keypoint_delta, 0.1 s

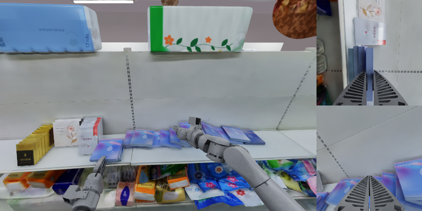R 99 481 640, -38 35 86, 90 36 25, 0. L -289 573 476, -5 5 100, 0 -100 5, 16. Base. Camera 649, 0 46 89, 100 0 0

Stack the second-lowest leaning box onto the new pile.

R500500500 L500499501499515500499483502 B500500500
